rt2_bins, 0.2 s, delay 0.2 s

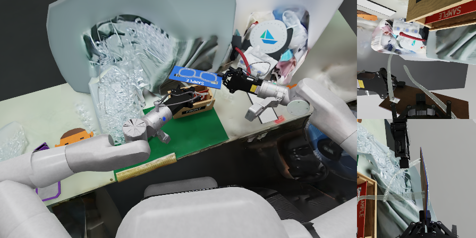R 479 -179 275, 54 84 -9, 35 -12 93, 2. L 445 -74 263, 62 -72 -31, 71 68 -18, 0. Camera 119 20 844, 37 -5 -93, -15 -99 0

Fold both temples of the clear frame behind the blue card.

0 128 128 128 128 128 128 255 124 121 127 128 128 128 255
